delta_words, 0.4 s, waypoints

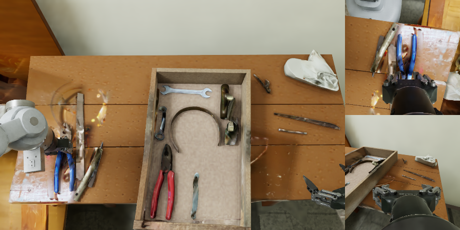R 390 824 199, -24 57 79, 96 0 29, 102. L -329 931 277, -1 99 10, -99 0 -13, 42. Camera 943, 0 92 40, 100 0 0

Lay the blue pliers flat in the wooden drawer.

L right 1 up 21 away 1 tipaway 0 close 42
